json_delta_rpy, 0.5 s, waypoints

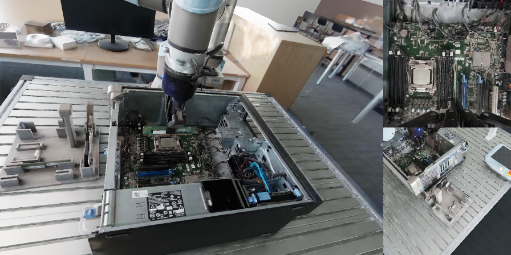R 413 -71 169, -1 0 -100, 100 1 -1, 3. Camera 774 -177 505, -70 31 -64, 22 95 22

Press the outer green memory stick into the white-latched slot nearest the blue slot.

{"arm": {"position": {"x": -1.8, "y": 9.0, "z": -100.3}, "rotation": {"roll": 0.0, "pitch": 0.0, "yaw": 0.2}, "grip": 0.00}}
